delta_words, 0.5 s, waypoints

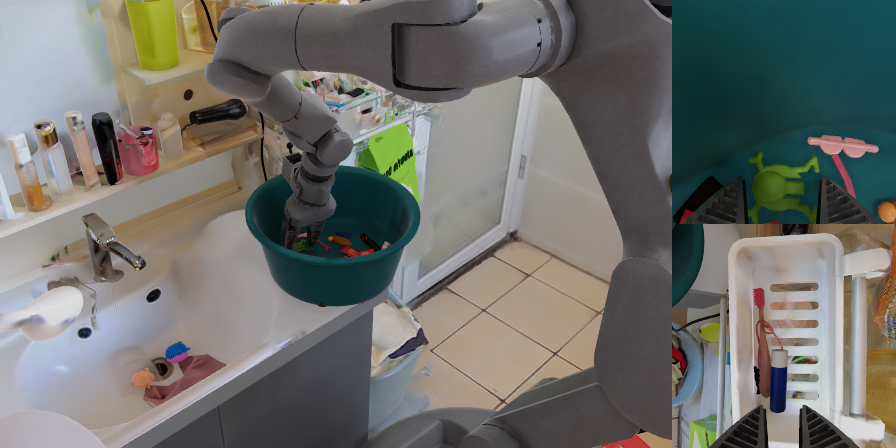R 63 433 1382, -46 81 37, -57 -58 58, 23. L -82 855 1170, -19 94 29, 84 0 54, 52. Base. Camera 876, 0 57 82, 100 0 0

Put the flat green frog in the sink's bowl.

R right 0 tipaway 0 open 1 L right 11 up 30 near 13 tipaway 0 close 5 B500500500
